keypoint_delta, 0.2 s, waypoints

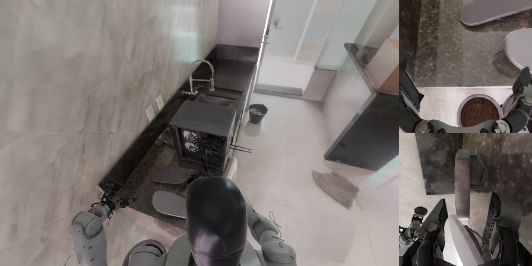R -115 1032 595, -88 20 43, 23 97 3, 52. L -442 902 424, 26 55 79, 93 5 -35, 121. Camera 1103, -3 71 70, 100 4 0

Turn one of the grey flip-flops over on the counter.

R484502508501502499497494499
